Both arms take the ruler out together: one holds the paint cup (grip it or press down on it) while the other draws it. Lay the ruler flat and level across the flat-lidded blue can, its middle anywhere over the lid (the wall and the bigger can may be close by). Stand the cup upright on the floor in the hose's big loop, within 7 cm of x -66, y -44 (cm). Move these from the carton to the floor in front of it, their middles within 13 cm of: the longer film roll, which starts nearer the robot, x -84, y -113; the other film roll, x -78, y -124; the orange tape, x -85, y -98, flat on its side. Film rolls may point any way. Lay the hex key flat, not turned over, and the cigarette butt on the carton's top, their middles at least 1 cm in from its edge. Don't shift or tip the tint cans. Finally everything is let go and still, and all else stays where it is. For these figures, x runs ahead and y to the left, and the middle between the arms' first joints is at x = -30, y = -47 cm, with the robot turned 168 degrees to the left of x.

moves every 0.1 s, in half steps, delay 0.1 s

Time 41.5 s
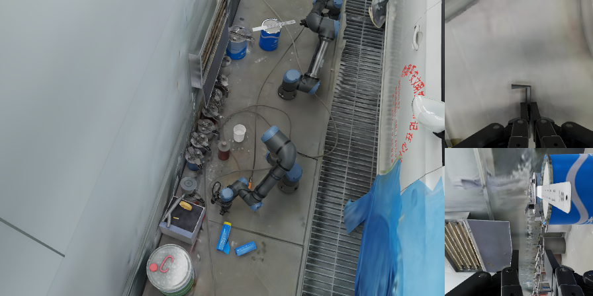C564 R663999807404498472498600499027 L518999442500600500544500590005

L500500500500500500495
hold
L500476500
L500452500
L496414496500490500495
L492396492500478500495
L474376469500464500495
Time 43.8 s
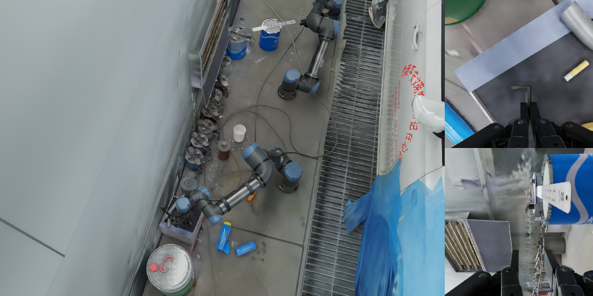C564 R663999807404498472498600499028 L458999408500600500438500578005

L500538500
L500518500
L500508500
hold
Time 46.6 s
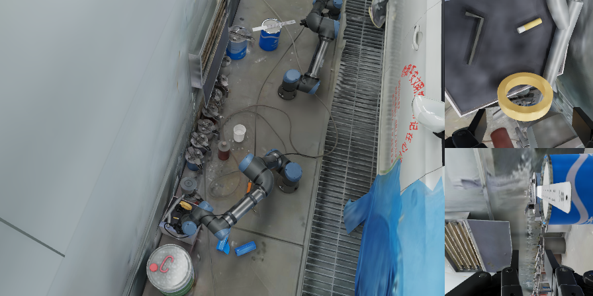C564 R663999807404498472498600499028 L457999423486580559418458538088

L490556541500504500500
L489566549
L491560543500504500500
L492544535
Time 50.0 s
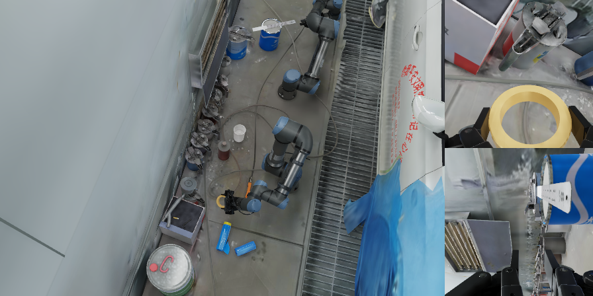C564 R663999807404498472498600499028 L511999443439572533501460591080

L548590533471528548490
L531602522471528548490
L519610513471528546490
L506616506474524542490
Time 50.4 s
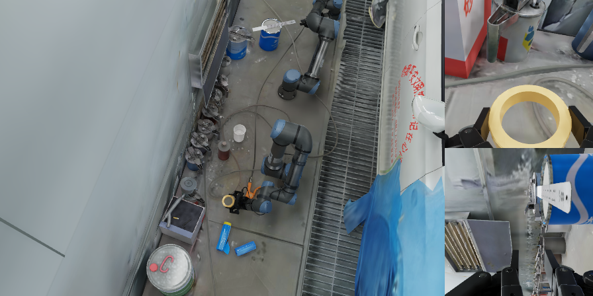C564 R663999807404498472498600499028 L519999448425558533527481595080

L502618502476522537490
L500602500487512523490
L500584500494506508490
L500552500
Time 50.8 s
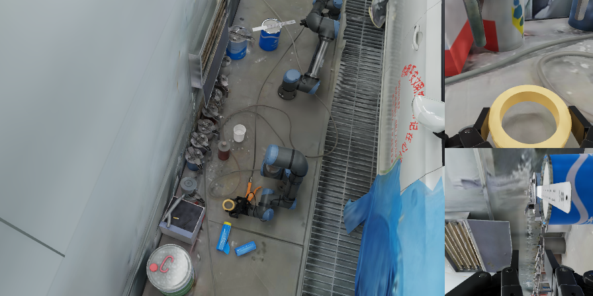C564 R663999807404498472498600499028 L520999449419547535540500592080

L500538502
L500516502
L500508502
hold
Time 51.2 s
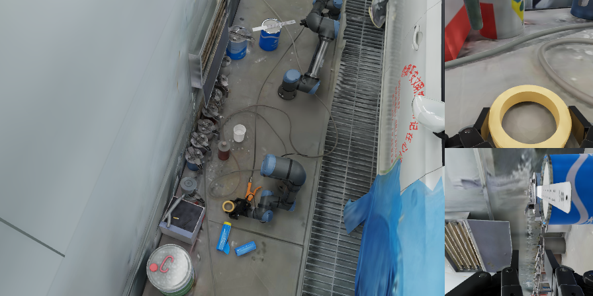C564 R663999807404498472498600499027 L520999449419547535540500592080

hold
L498500500500500500514
L498500500500500500508
L506480498500500500508
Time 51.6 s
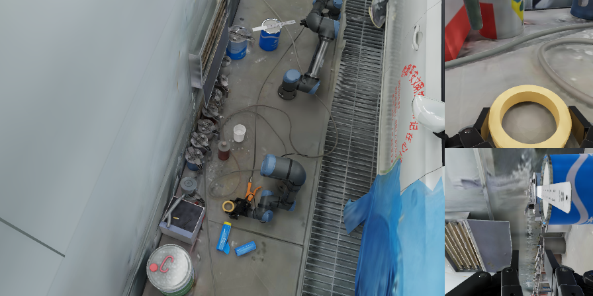C564 R663999807404498472498600499028 L520999449419547535540500592082

L516460493500500500505
L521416489
L523390487
L519378489
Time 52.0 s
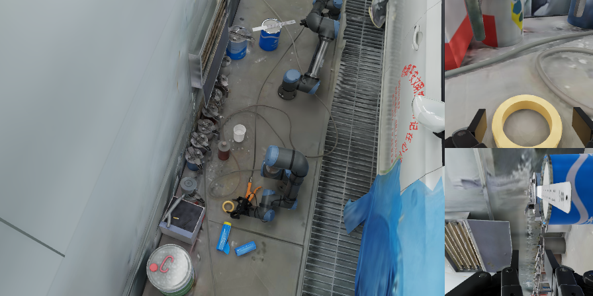C564 R663999807404498472498600499028 L522999448419547536540499592088

L517388491
L512418493
L508440494
L504472498
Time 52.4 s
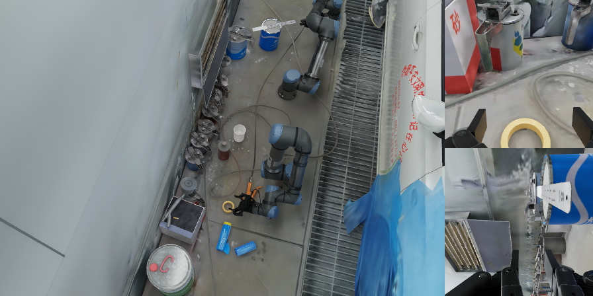C564 R663999807404498472498600499027 L525999447419547535540499592088

L502486498
hold
hold
hold
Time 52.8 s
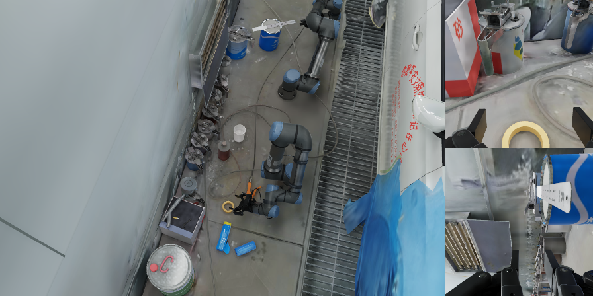C564 R663999807404498472498600499027 L525999447419547535540500592088

hold
hold
hold
hold
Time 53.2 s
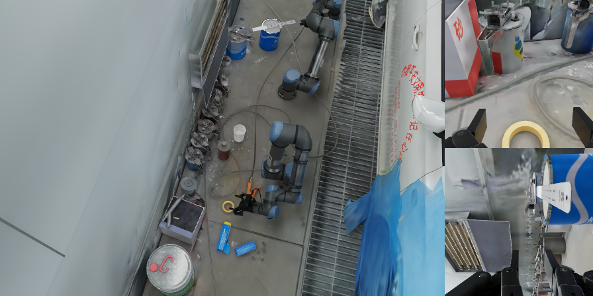C564 R663999807404498472498600499027 L525999446419547535540500592088

hold
hold
hold
hold
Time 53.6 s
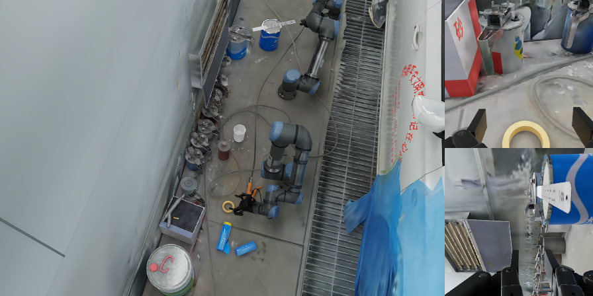C564 R663999807404498472498600499027 L526999446419547535540500592088

hold
hold
hold
hold
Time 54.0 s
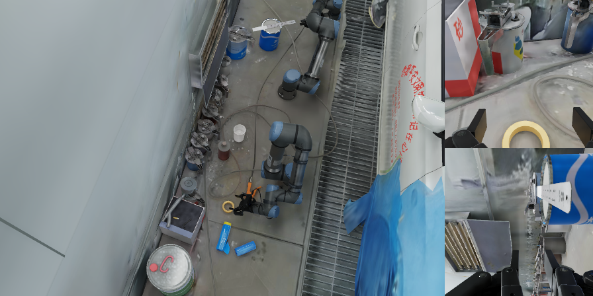C564 R663999807404498472498600499027 L526999446419547535540500592088

done
